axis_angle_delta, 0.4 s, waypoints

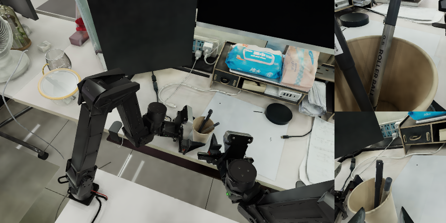R 269 -43 123, 89 42 -17, 37 -89 -27, 34. L 318 21 43, 35 -91 -21, -93 -36 1, 87. Camera -137 -28 726, 58 23 -78, 36 -93 0

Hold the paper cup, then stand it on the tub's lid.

right position: 0.5 0.6 -0.3; rotation: 0.64 -0.18 -0.75 15.3; gripper: 3.4
left position: 0.0 0.0 0.0; rotation: -0.42 0.43 0.80 0.2; gripper: 8.8
